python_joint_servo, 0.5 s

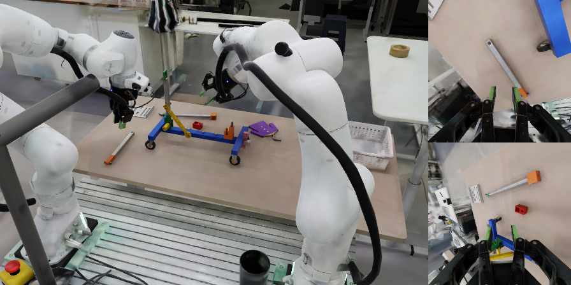R joints 65 21 -33 -105 69 137 -3, 548 89 149, 10 69 -72, -5 -72 -70, 37. L joints -24 -35 7 -157 17 118 9, 329 355 112, 0 19 -98, -54 -82 -16, 31. Camera -731 -326 829, 80 24 -55, 29 -96 0
right.servo_j([1.142, 0.374, -0.582, -1.830, 1.199, 2.382, -0.049])
right.gripper.move(0.037)
left.servo_j([-0.417, -0.611, 0.127, -2.733, 0.296, 2.062, 0.157])
left.gripper.move(0.031)

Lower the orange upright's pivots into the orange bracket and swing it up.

right.servo_j([1.150, 0.345, -0.593, -1.846, 1.209, 2.381, 0.112])
left.servo_j([-0.392, -0.572, 0.144, -2.730, 0.233, 2.063, 0.063])
left.gripper.move(0.030)
